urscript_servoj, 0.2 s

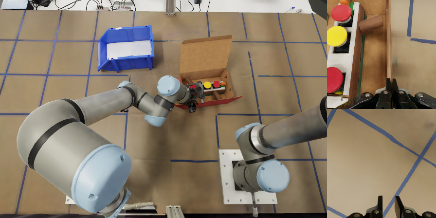R joints 15 -80 112 -122 -89 164, 261 -821 131, 0 1 -100, 86 51 0, 20. L joints -123 -107 -124 -18 69 -314, 343 -118 92, 9 -49 -87, -99 -14 -2, 4. Camera 28 52 959, 31 -1 -95, 0 -100 1
servoj([0.2534, -1.4023, 1.9528, -2.1222, -1.5528, 2.8642]) # right
rq_move(197) # right
servoj([-2.1405, -1.8660, -2.1713, -0.3060, 1.2085, -5.4833]) # left
rq_move(243) # left

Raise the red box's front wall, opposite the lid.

servoj([-2.1103, -1.8742, -2.1376, -0.3876, 1.1562, -5.4695]) # left
rq_move(255) # left
